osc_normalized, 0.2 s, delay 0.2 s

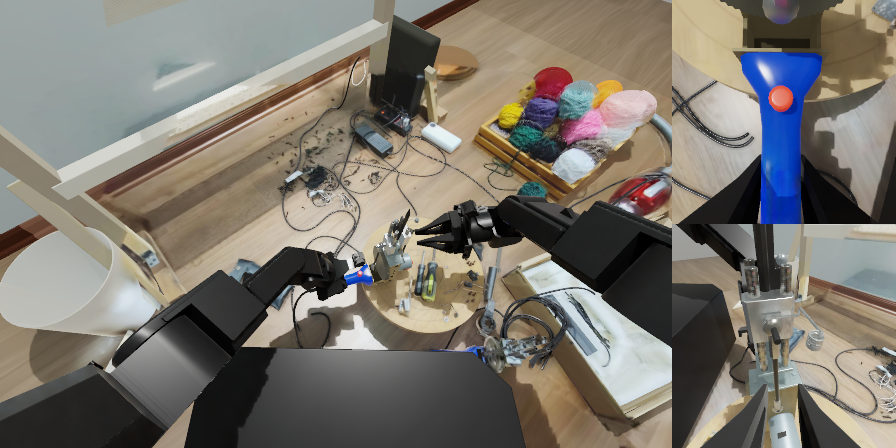R 524 -147 186, -5 97 -25, 100 5 1, 22. L 476 25 22, 13 -44 -89, -96 -29 0, 27. Base. Camera 218 28 768, 50 2 -87, 2 -100 -1

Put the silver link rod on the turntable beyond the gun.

[-0.008, 0.007, -0.004, 0.006, 0.005, -0.003, 0.53, 0.000, 0.000, 0.000, 0.000, 0.000, 0.000, 0.65, 0.000, 0.000, 0.000]
